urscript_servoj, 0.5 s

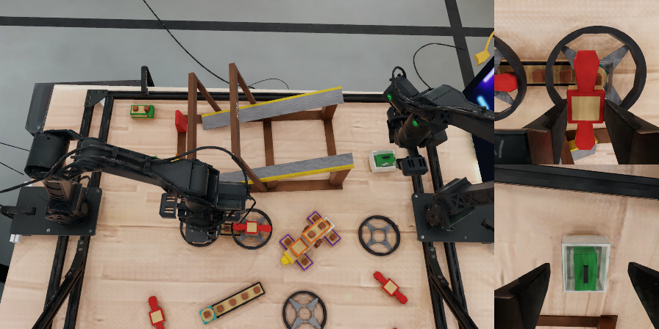R joints -58 74 43 -58 0 115, 162 -360 80, 0 0 -100, -99 -10 0, 67. L joints -3 106 74 -57 0 90, -16 127 76, 0 1 -100, 3 100 1, 31. Camera -289 24 1029, 40 0 -92, 2 -100 1
servoj([-1.0124, 1.2909, 0.7451, -1.0142, -0.0027, 2.0137]) # right
rq_move(39) # right
servoj([-0.0466, 1.8550, 1.2876, -1.0015, 0.0085, 1.5628]) # left
rq_move(157) # left

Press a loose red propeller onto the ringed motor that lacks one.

servoj([-1.0124, 1.2919, 0.7451, -1.0141, -0.0027, 2.0137]) # right
rq_move(43) # right
servoj([-0.0810, 1.8300, 1.2326, -0.9656, 0.0077, 1.5245]) # left
rq_move(216) # left
